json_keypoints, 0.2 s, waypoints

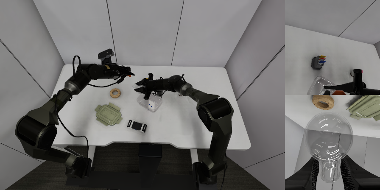R 374 39 184, 23 84 -49, -97 15 -20, 26. L 371 90 307, 58 -51 -64, -18 -84 51, 20. Camera -162 -14 910, 56 3 -83, 5 -100 0
{"right": {"points": [346.8, -61.9, 243.2, 396.5, 35.6, 188.8, 351.8, 42.4, 179.8]}, "left": {"points": [301.4, 151.1, 383.9, 367.1, 73.3, 317.3, 374.1, 106.9, 296.9]}}

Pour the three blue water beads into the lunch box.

{"right": {"points": [350.8, -60.4, 263.5, 385.5, 48.4, 222.9, 353.0, 52.6, 219.8]}, "left": {"points": [302.4, 150.9, 384.0, 368.3, 78.1, 313.7, 373.1, 101.5, 299.4]}}
